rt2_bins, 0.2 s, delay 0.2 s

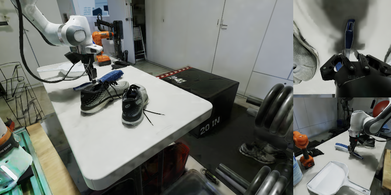R 466 239 29, 0 1 -100, 10 100 1, 46. Camera 134 -600 403, 58 63 -51, 73 -69 -3

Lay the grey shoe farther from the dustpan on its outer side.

0 127 96 153 131 127 152 124
